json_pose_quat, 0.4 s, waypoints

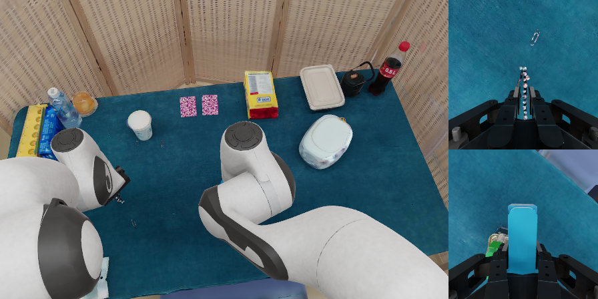R 320 -45 196, -1 -2 -100, -63 78 0, 29. L 403 322 89, 0 -1 -100, -73 68 -1, 11. Camera 10 15 1072, 46 -3 -89, -8 -100 -1
{"right": {"position": [0.320, -0.045, 0.196], "rotation": [0.008, 0.335, -0.942, 0.005], "gripper": 0.029}, "left": {"position": [0.403, 0.322, 0.089], "rotation": [0.002, 0.398, -0.918, 0.004], "gripper": 0.011}}

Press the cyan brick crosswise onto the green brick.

{"right": {"position": [0.386, -0.051, 0.192], "rotation": [-0.001, 0.246, -0.969, 0.003], "gripper": 0.000}, "left": {"rotation": [0.002, 0.397, -0.918, 0.004], "gripper": 0.000}}
